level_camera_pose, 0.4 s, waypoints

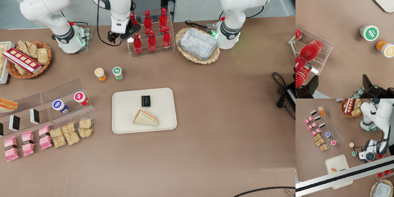R -194 822 714, -20 97 15, -75 -5 -66, 89. Camera 1054, -4 92 38, 100 5 0
R451706428480597515425495434089

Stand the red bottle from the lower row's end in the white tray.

R468702442478595521430500429089
